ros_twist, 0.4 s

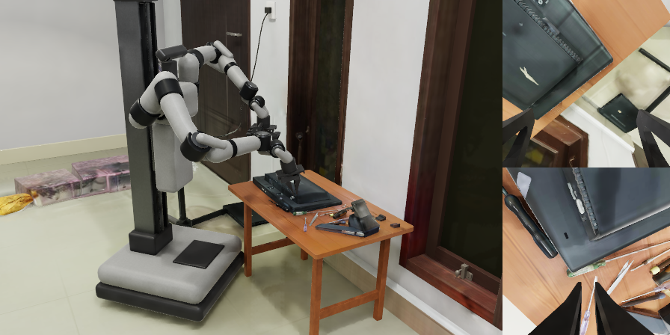R 477 29 87, 21 11 -97, 88 42 24, 11. L 270 270 173, 0 3 -100, -100 -3 0, 89. Camera 922 -1651 816, -32 88 -34, 94 35 0

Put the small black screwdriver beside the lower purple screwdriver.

right_twist: {linear: {x: -0.160, y: 0.048, z: -0.017}, angular: {x: 0.04, y: -0.07, z: 0.96}}
right_gripper: {position: 0.012}
left_twist: {linear: {x: 0.000, y: 0.000, z: 0.000}, angular: {x: 0.00, y: 0.00, z: 0.00}}
left_gripper: {position: 0.089}
